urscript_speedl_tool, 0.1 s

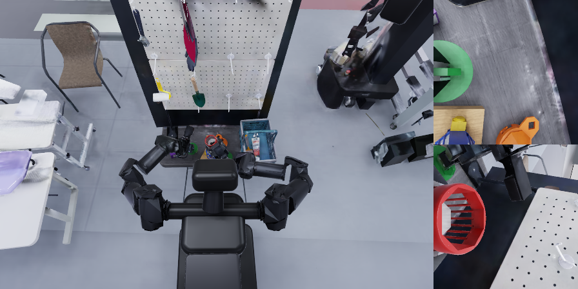R -31 1227 646, -46 33 82, 79 -27 55, 62. L -173 1367 686, 16 90 40, 94 -1 -35, 8. Camera 1480, 0 89 46, 100 0 0

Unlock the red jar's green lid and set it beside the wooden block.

speedl(in_tool([0.000, 0.000, 0.000, 0.00, 0.00, 0.00]), a=5) # right
rq_move(205) # right
speedl(in_tool([0.012, -0.005, 0.115, 0.07, -0.06, -0.03]), a=5) # left
rq_move(255) # left
